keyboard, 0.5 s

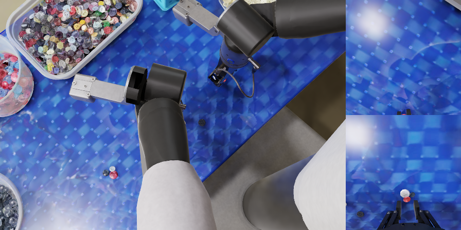R 111 925 301, 0 100 0, 74 0 67, 23. L -34 935 198, -1 100 -1, 24 2 97, 9. Camera 953, 0 97 23, 100 0 0

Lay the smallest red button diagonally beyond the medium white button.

R> x1 L> d2 f5 x7
